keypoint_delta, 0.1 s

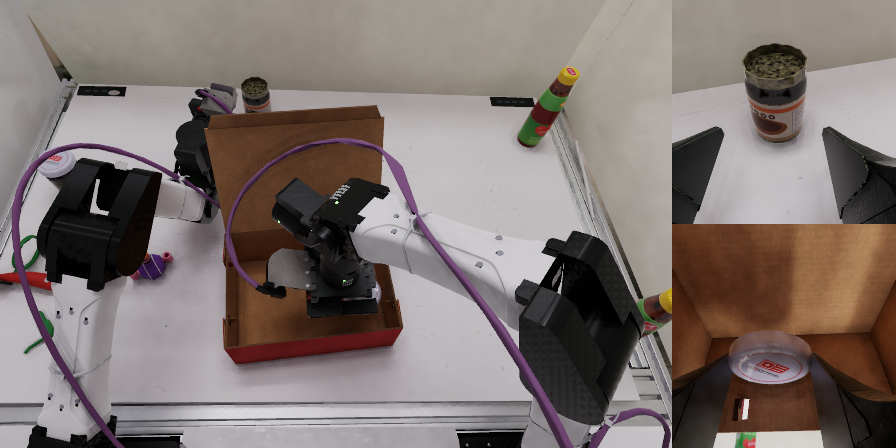R 63 637 246, 0 100 1, -8 -1 100, 62. L -165 635 629, 25 -3 97, 97 -1 -25, 86. Camera 702, 3 86 51, 100 -4 0

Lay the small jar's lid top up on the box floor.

R499520495496500538501501457 L500502500504502499496502501
